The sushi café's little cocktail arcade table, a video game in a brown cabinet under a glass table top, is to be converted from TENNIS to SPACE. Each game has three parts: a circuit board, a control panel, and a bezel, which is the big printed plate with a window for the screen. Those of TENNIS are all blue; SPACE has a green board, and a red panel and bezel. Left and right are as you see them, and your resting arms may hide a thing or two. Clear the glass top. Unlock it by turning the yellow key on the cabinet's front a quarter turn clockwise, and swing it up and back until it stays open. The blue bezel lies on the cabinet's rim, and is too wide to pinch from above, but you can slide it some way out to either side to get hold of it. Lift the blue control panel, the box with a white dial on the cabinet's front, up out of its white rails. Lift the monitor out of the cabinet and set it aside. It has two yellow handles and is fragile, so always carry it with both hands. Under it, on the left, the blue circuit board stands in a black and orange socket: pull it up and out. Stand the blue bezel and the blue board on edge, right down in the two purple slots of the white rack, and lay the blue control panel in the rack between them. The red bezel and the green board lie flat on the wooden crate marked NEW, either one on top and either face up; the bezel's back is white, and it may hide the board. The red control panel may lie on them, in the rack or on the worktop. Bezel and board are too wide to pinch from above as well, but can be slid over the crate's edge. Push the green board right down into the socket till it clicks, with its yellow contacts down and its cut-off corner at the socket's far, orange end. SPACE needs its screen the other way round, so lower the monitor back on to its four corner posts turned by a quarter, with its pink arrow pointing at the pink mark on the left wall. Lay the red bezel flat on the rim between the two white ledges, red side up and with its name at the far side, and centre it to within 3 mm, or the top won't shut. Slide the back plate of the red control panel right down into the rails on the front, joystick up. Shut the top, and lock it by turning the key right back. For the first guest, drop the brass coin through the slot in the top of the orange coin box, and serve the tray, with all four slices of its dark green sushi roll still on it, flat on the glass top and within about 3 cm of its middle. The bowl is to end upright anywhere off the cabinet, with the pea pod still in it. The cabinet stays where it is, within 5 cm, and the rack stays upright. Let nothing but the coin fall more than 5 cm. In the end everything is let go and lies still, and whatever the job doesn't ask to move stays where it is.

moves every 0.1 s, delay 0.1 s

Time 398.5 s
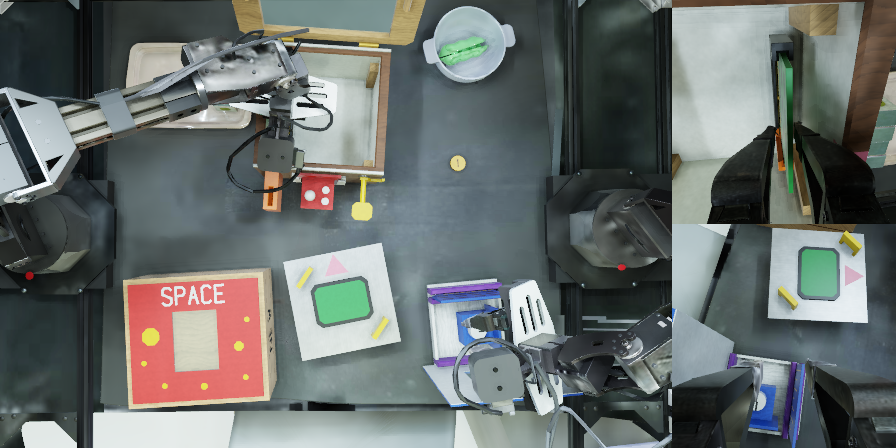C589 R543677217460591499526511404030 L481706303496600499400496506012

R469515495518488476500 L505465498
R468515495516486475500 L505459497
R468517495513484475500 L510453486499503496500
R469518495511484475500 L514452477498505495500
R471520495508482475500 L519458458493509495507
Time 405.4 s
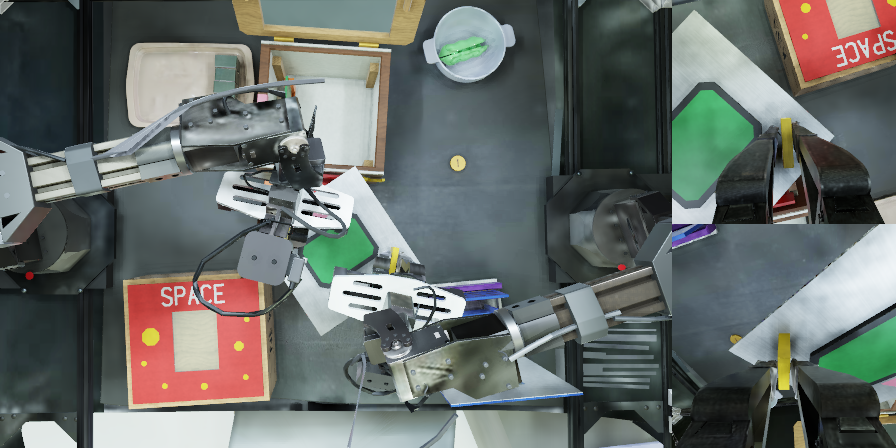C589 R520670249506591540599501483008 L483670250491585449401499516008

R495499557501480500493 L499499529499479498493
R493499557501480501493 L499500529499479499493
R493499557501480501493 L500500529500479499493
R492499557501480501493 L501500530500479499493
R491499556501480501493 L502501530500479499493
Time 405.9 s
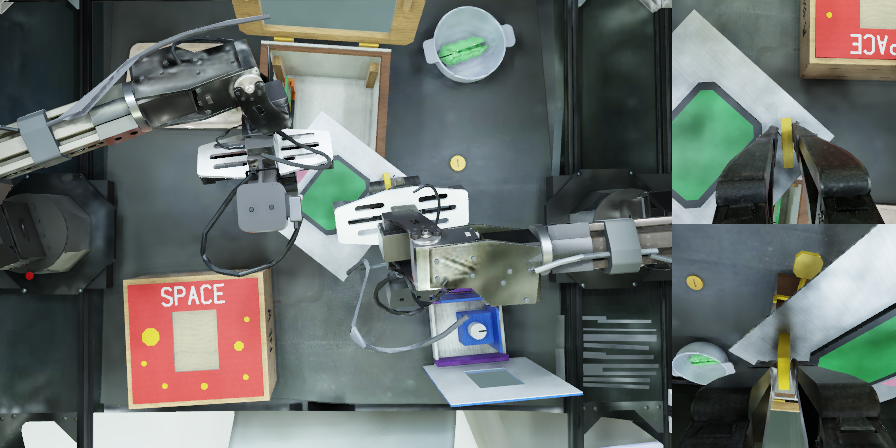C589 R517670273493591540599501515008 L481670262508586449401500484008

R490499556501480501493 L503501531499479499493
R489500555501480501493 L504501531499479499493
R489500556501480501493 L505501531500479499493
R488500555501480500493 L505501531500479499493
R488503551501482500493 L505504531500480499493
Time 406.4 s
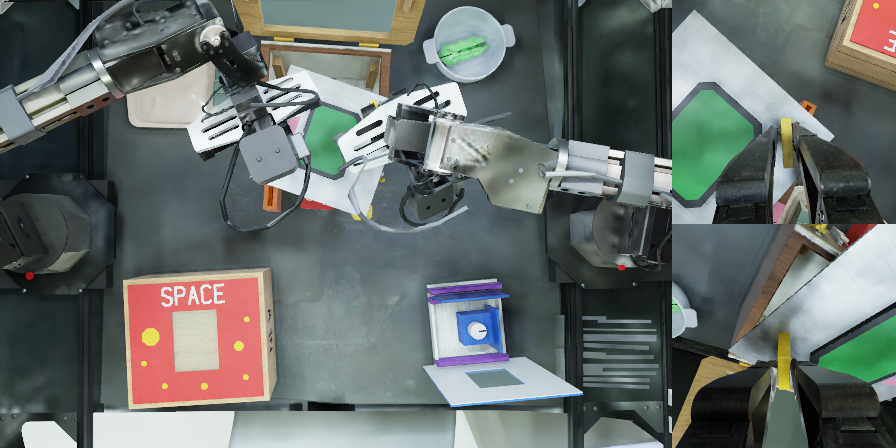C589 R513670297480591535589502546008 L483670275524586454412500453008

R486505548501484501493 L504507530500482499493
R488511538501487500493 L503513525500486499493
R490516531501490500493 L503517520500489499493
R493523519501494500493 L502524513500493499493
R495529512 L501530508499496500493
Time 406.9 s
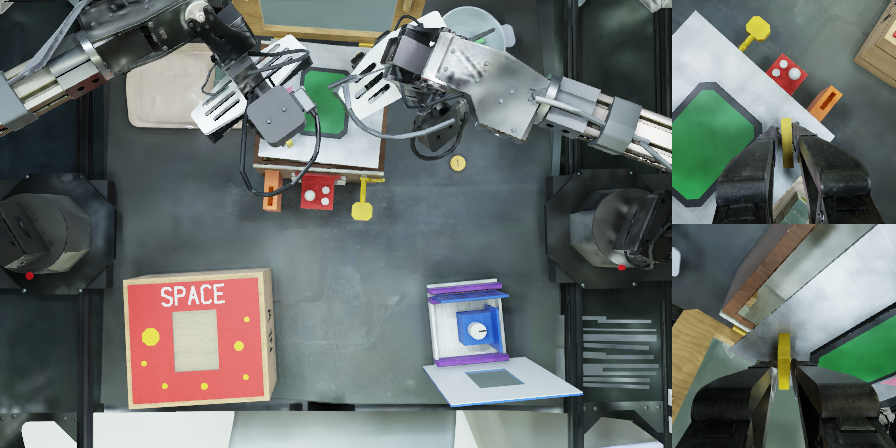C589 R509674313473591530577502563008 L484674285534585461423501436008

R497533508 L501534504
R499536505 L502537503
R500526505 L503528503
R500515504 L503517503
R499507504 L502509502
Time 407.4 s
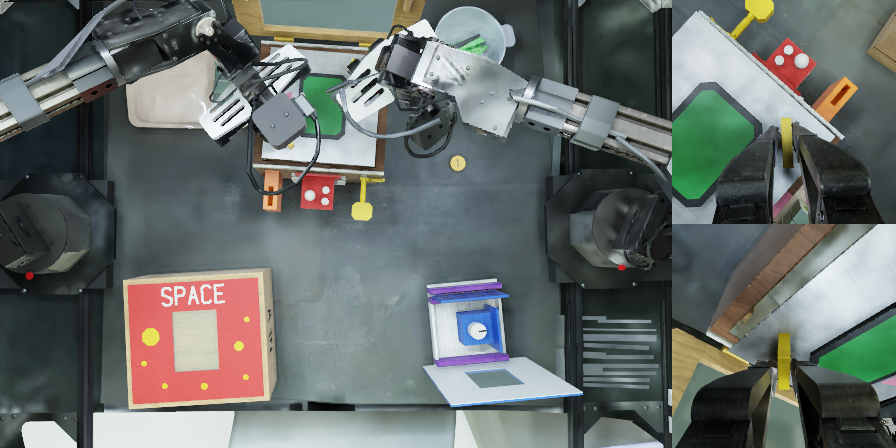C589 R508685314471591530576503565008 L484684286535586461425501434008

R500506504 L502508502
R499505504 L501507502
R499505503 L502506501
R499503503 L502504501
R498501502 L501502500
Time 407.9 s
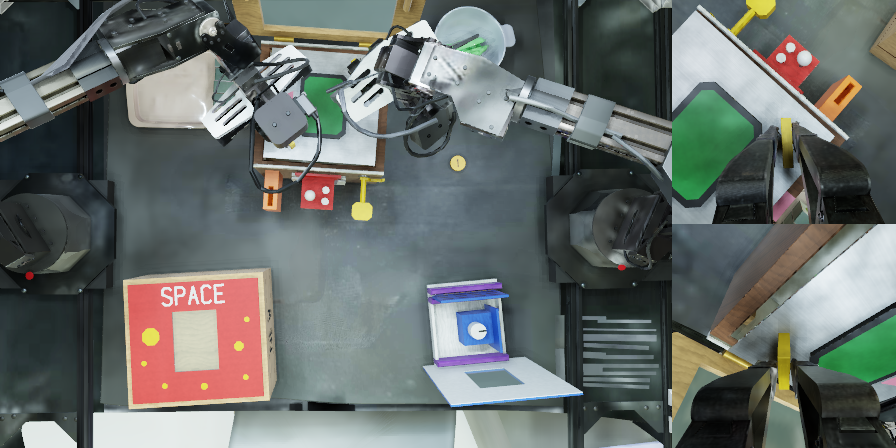C589 R509686315473591530576501565008 L484686286534585461425500434008

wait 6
R499498501
hold
R499501501 L500502501501499499493
R498504503501499500493 L501504501
R498504503 L500505501501498499493
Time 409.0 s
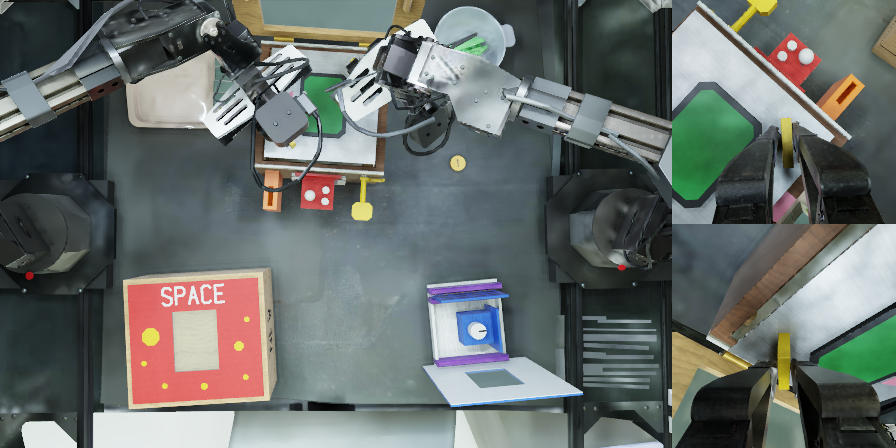C589 R508687315473591531576501565008 L484687287535585461425500433008

R498501501 L500502501
hold
hold
R499498500 L499498500
hold
L500498500
L500498500
L500498500
L500498500
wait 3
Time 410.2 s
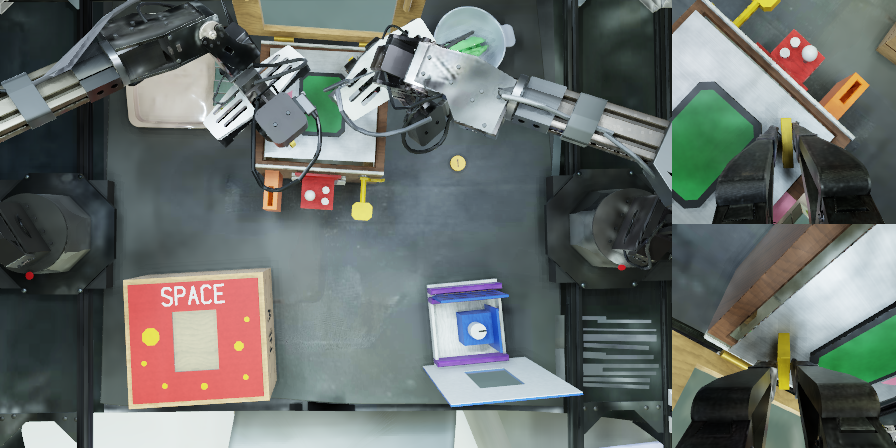C589 R508688316472591531575500566008 L484688287536585462427501432008

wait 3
R500502499 L500502500500500501493
R500505500499500499493 L500505500
R500506500 L500506500499500501493
R500509499 L500509499499500502493
R501512500499500498493 L501511499498500503493
R501512499499500497493 L501511499498500503493
R502514499498500497493 L501514499498501503493
R503515499498500497493 L501515499498501503493
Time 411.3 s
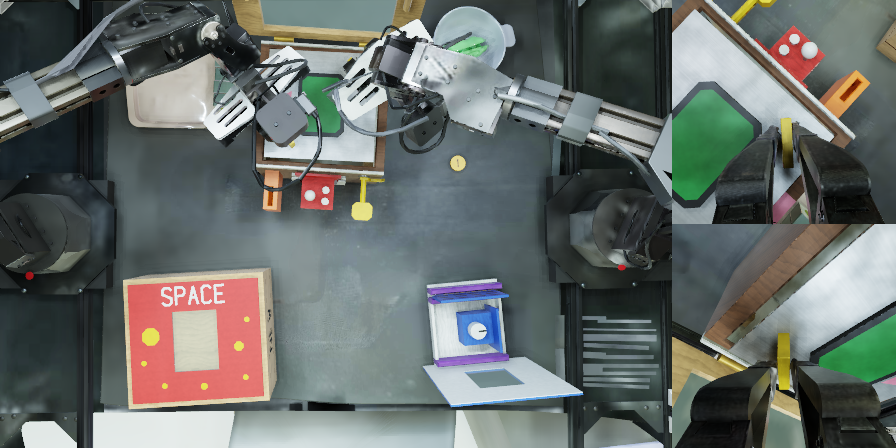C589 R507690316473591531575500566008 L483690287535586462427500432008

R502513499499499497493 L501514499498500503493
R503513499499499496493 L501514499498500503493
R503516499499499496493 L500516499497500504493
R502516499499499496493 L500516498497500504493
R503518498498499496493 L500516498497500504492
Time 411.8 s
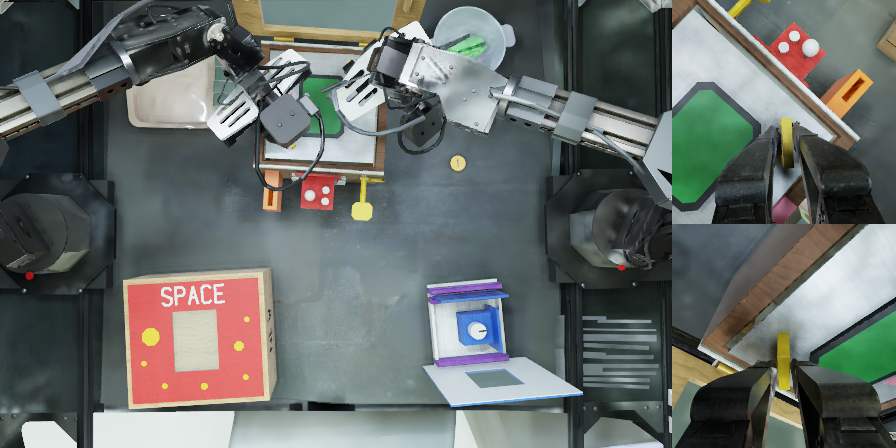C589 R508691316474592530576500565009 L484692287533586461427497432008

R500500500500500500493 L500500500500500500492
R500500500 L500500500
R500502501
R500502500
R500502500
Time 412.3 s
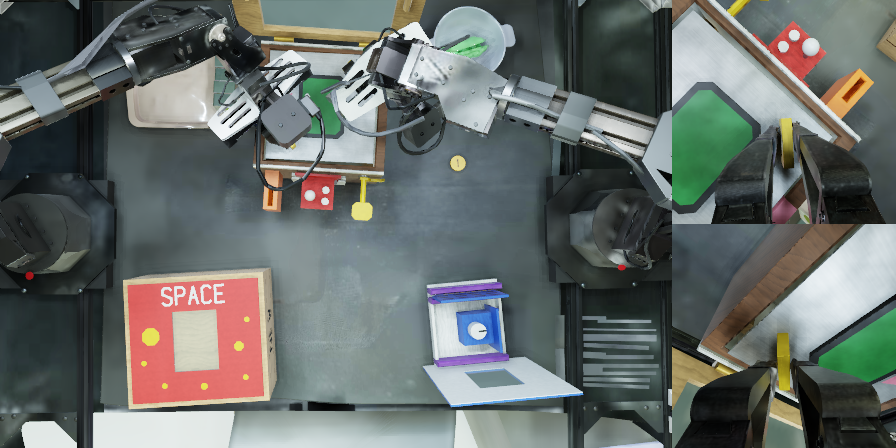C589 R508691316474592530576500565009 L484693287533586460427497432008

R501506500499499498514 L500504500499500501514
R501511500 L500509499498500502500
R502515500499499496496 L499512500498500503496
R503517499499498495489 L497516501499501504489
R504516498499498495500 L496517501499501505500
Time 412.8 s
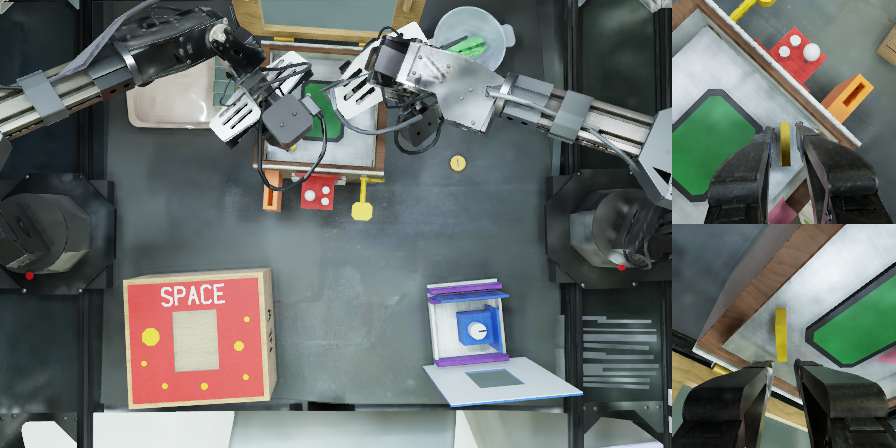C589 R507693317474592530577501564007 L484693286534585459427496432007

R505516498499498495500 L496518501499501505500
R505518497499498494500 L495518501498501505500
R506519497499497494500 L495518501498501505500
R506520496498497494500 L495515502499501505500
R507519496498497494500 L495513502499501504500
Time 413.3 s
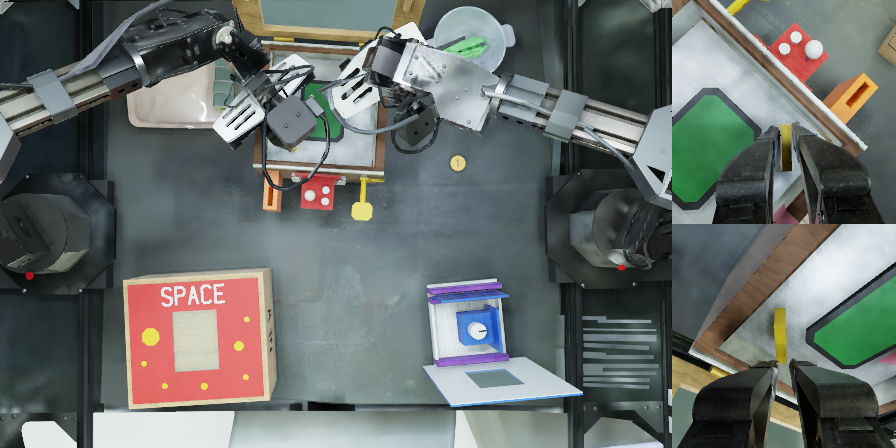C589 R506693317474592530577501563007 L484695286533585458427494431008

R507519496498497494500 L495511502500501504500
R507518496498497494500 L496511502500501503500
R507518495498497494500 L495511502500501504500
R507518496498497494500 L495511502500501504500
R507519496498497494500 L496508501500501503500
R507519496498497494500 L497506501
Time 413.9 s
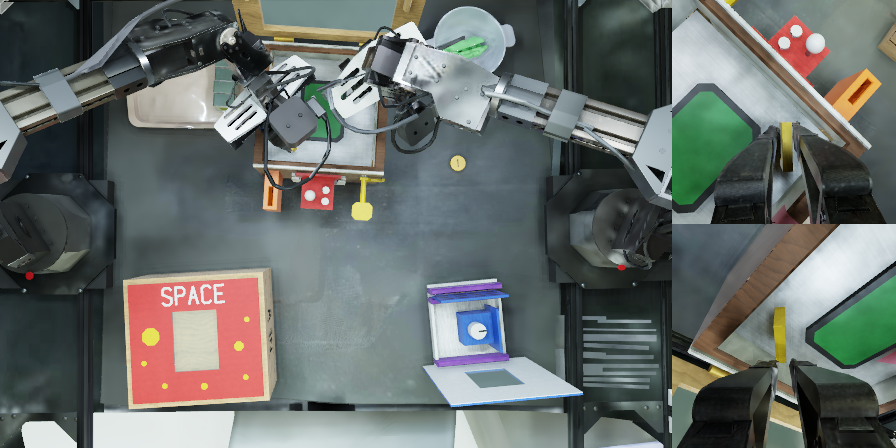C589 R506693317474592530577501563007 L484698287530586458427492432009

R507519496498497494500 L498503501
R507519496498497494500 L498503500
R508519496498498493500
R508518496498498494500
R508519495498497494500
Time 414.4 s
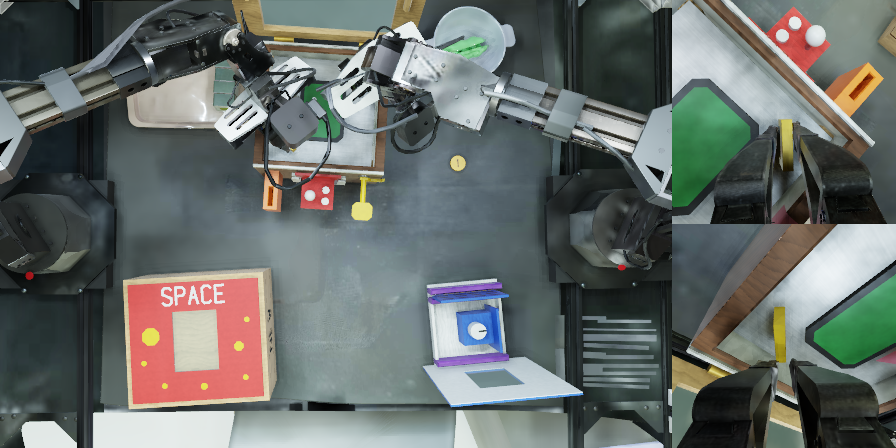C589 R506693317474592530577501563007 L483699287529586458427491432009

R508518495498497494500
R508519496498497493500
R508519496498497493500 L500499499
R508519496499497494500 L500499500
R508518496499497494500
R508519495498497494500
R509519495498497494500
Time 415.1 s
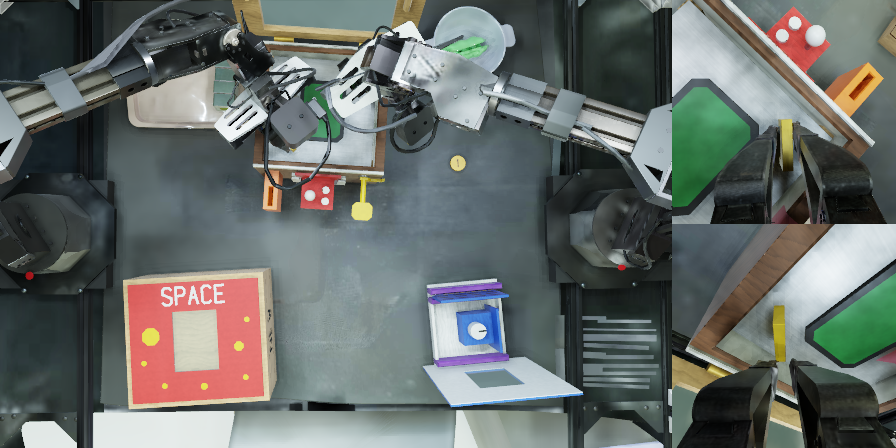C589 R506693318474592530577501564007 L483699287529586458427491432009

R509519495498498493500
R509519495498498493500 L501499499500500499517
R508519495498497494500 L500499499499500500517
R509519495498497493500 L500499500500500500510
R509519495498497493500
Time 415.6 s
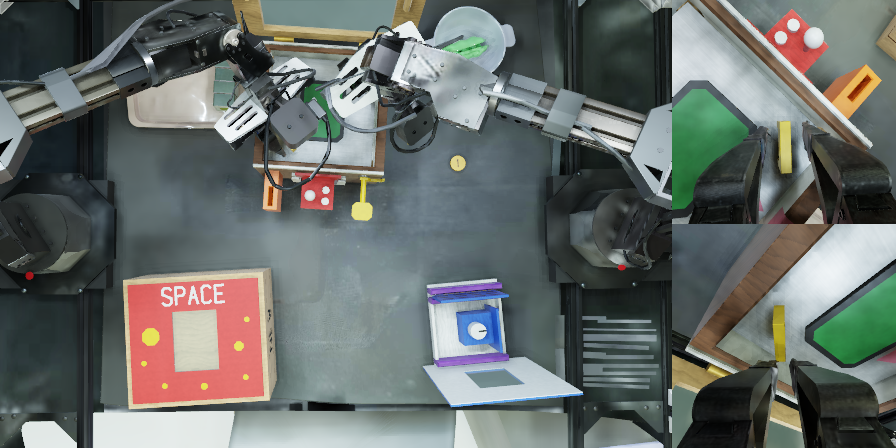C589 R506693318474592530577501563007 L483699286528586457427490432025

R509519495498497494500
R509519495498497494500
R509519495498498494500
R509519495498498493500
R509519495498497493500
R508508495499498495500 L496486507499499499500
R506499495499499497500 L491473513498497499500
R506488491499499499512 L487464518494488499500
R504479487500498500512 L486463520491480498500
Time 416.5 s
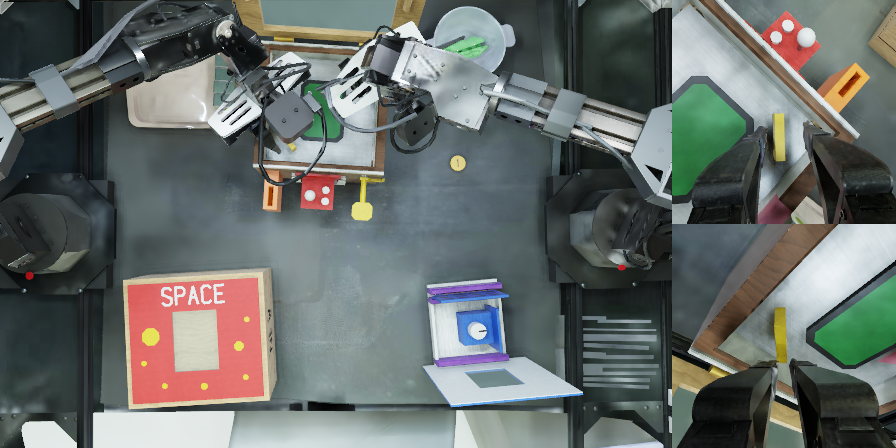C589 R507692317475592529578502562013 L480693288530584456430488429026

R497475474498498501519 L486466518486473497500
R491477459496497501513 L484470514482468497500
R481485440494496503515 L483474512478466498500
R474490429492495504510 L484475513477465497500
R472494423491495504514 L486478513475466497505
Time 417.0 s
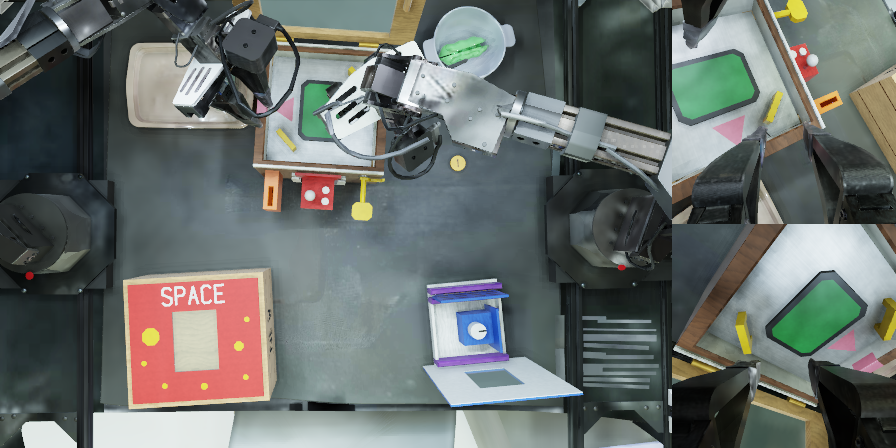C589 R501683301468592524579511561039 L474678295554571455469467411026

R472496423490496504509 L487480513474466497505
R474501422489497503513 L489482514473467497500
R475506422488498502509 L490484514473468497500
R477514421487499501512 L491487515471470497500
R477519421486500501508 L492489516470471497500
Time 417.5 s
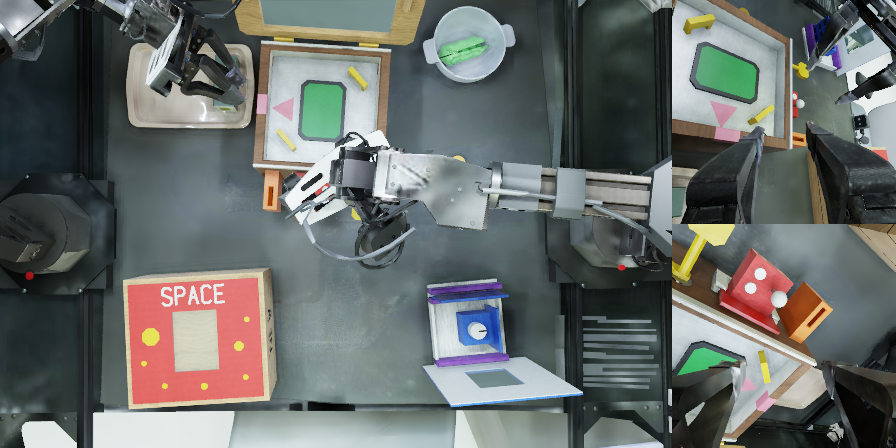C589 R488681269460591508578529555059 L470670300578552464510433427030

R478522420485501501506 L493491518468472497500
R480524421485501500500 L493493518467473497500
R480525421485502501500 L494494518466475497500
R479525421485502502500 L494494518466476496500
R477526422485502503500 L494494519465477495505
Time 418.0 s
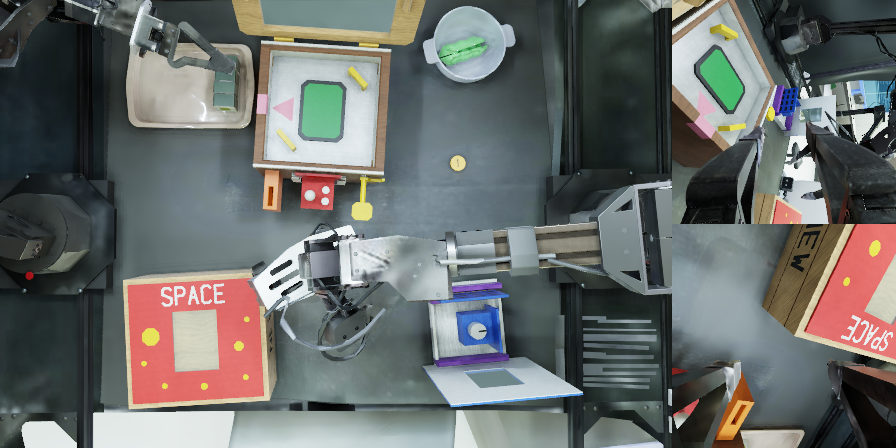C589 R477689236455589490580545540064 L468665307592533477528407477030

R475525423486501505500 L493494519465478494505
R485518450492500503500 L493494520464480493500
R496511474497498501500 L493495520464481493500
R501507491 L493496519463482492500
R502506497 L492497520462483491500
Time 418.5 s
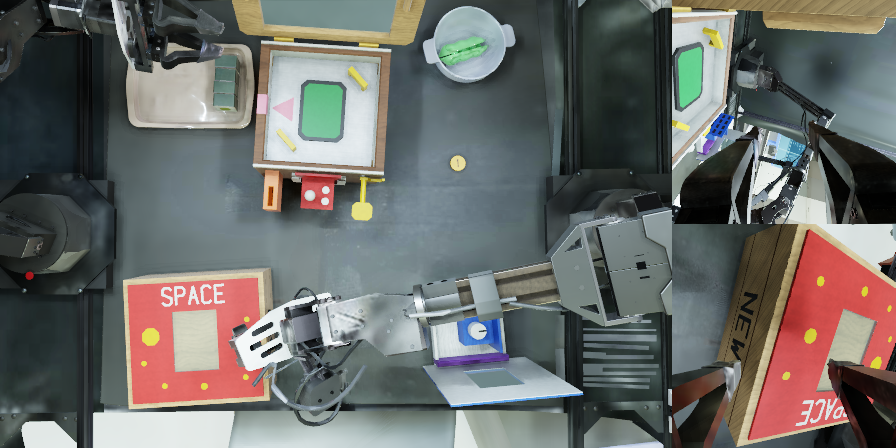C589 R470694218450584480578554531064 L465660315599515493517409538035

R503506498 L492497520462484490500
R503506498 L492498521462485489500
R503505498 L492499521462486488500
R503504498 L492500521462487487500
R502503499 L493502521461488486500
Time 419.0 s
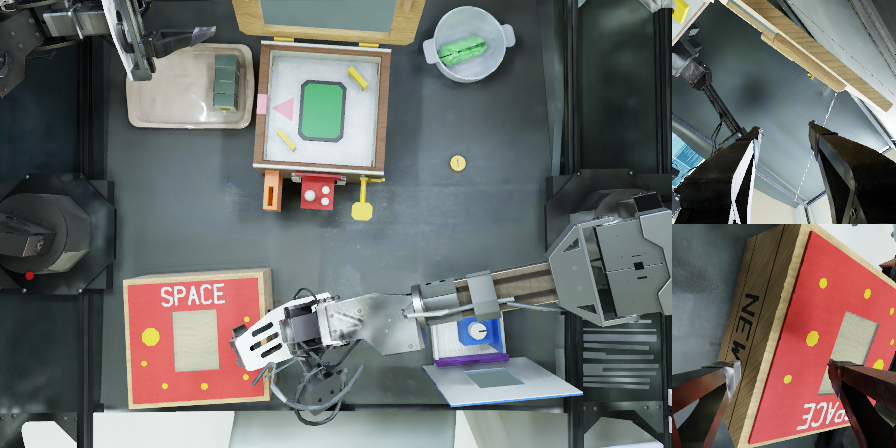C589 R471695218451585480578553532064 L463657322600500509493440580035

R502502499 L494503521461489485500
R501502499 L496504521461491484500
L499504519461493483500
L502505517461495482500
L504505517461495482500
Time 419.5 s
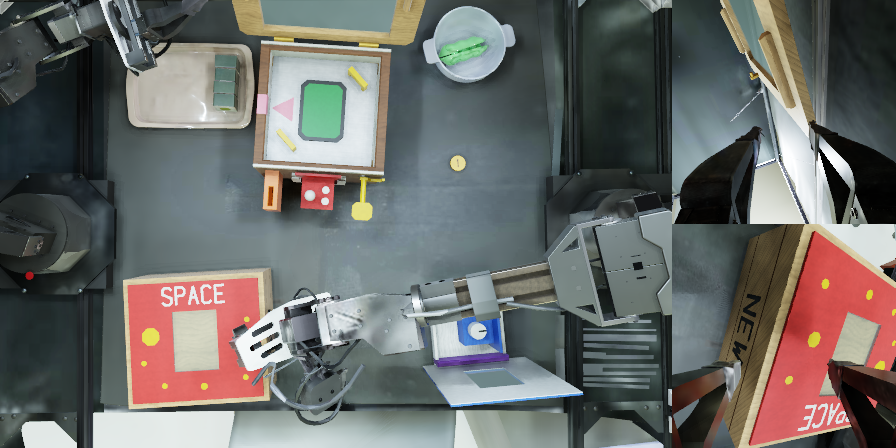C589 R471695218451585480578553532064 L460654332594485530471504596035

L503508511474497489500
L502509505488499495500
L501509502495500499500
L501509501496500500500
L501509501497500500500
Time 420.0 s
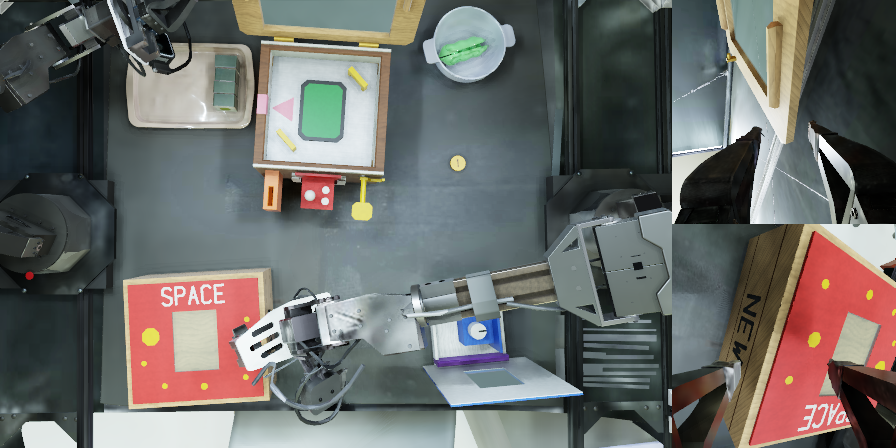C589 R471695218451585480578553532064 L461654335592483535470526592035

L500509500497500500500
L500507500
L500504500
L500502500
hold
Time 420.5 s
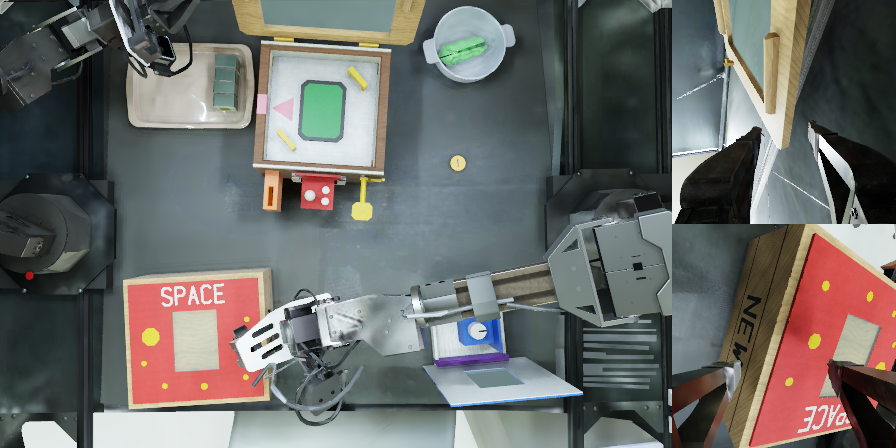C589 R471696217451585480578553533064 L461656335592484536469528591035

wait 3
R500502501
R500505501
R500507501
R500508501
R500508500
R500507500
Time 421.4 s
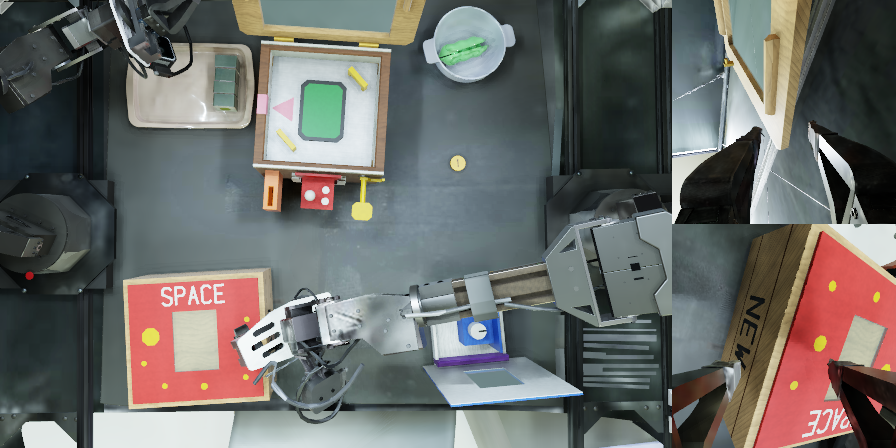C589 R471698217451585480578553533064 L461656335592484536469528591035

R500507500
R500508500
R500507500
R500508499
R500508500
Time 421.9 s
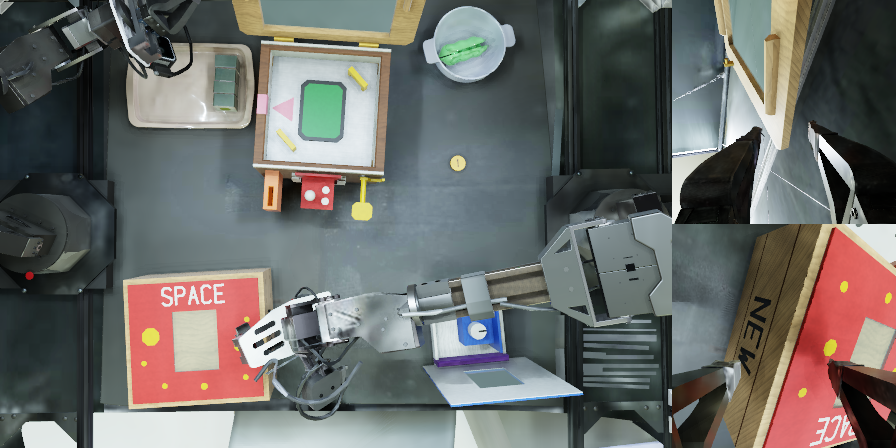C589 R471701217451585480578553533064 L461656335592484536469528591035

R500508500
R500507500
R500500500
R500500500500500500500
hold
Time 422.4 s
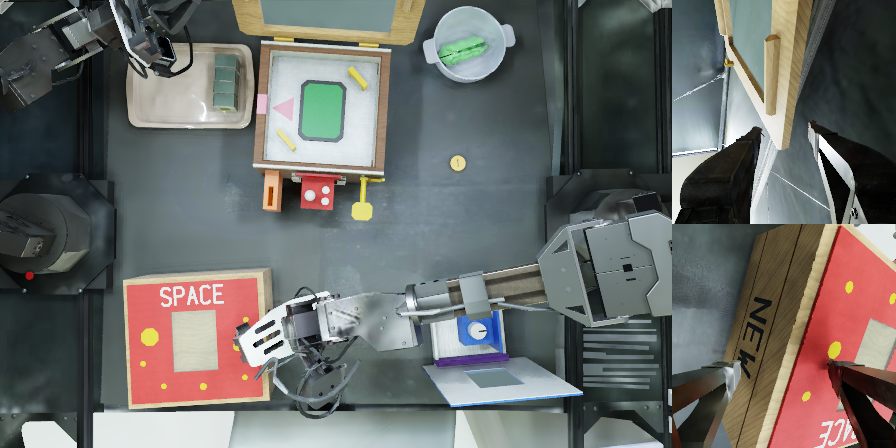C589 R470702217450584479578554533064 L461656335592484536470528591035

hold
R500503500
R500505500
R505508500
R510511501
R517511501
R522509500
R524508501
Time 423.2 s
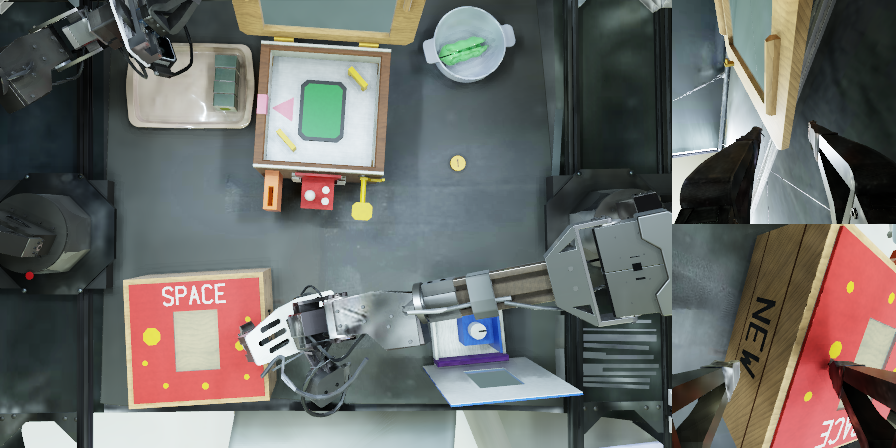C589 R472702217448583479576556532065 L461656335592484536470528591035

R525508499
R525508500
R526508499
R526508499
R524508498
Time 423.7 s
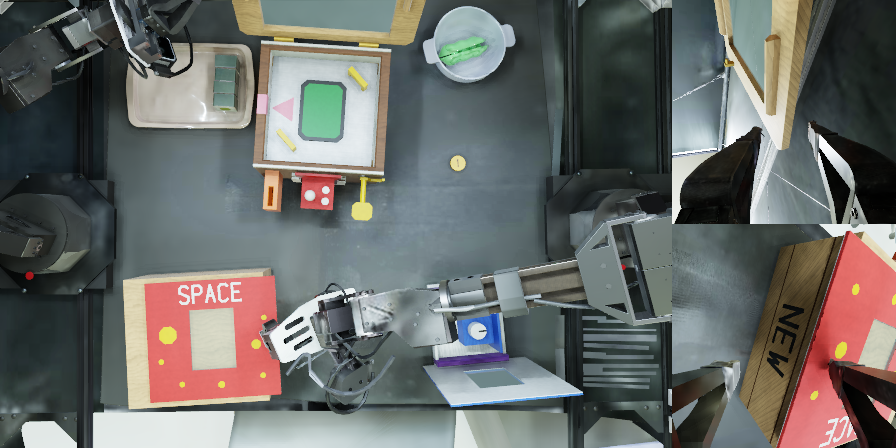C589 R480702218448583479576556532065 L461656335592484536470528591035

R519508498
R513498499
R509488498
R506488498
R501490499
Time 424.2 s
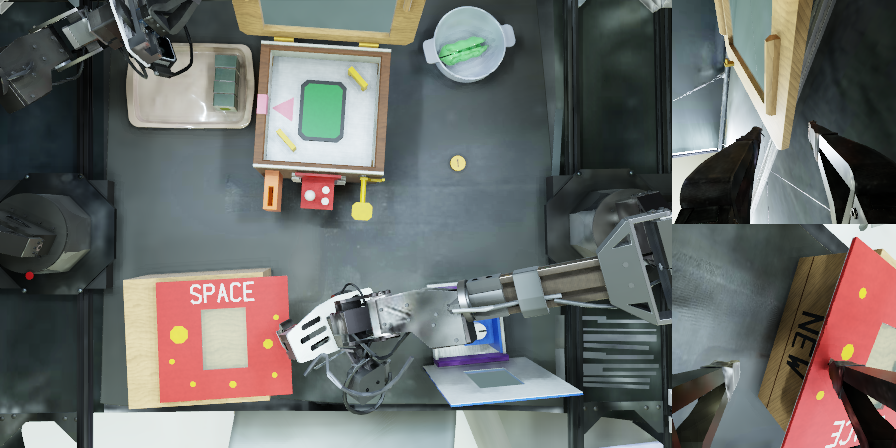C589 R486702218451585480578553533065 L461656335592484536470528591035

R499492498
R498493498
R497492499
R497491499
R498492499
R498494499
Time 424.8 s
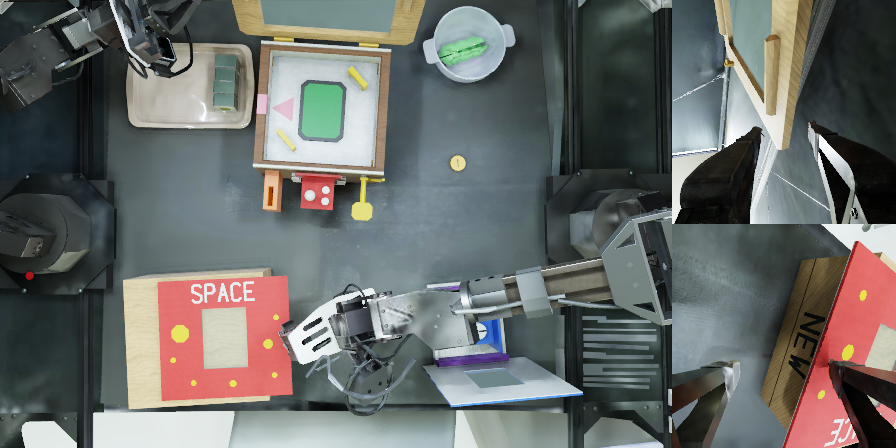C589 R487700218451585480578553533065 L461656335592484536470528591035

R498496499
R499498500
hold
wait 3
R499501499499501506500
R497500500498503513500
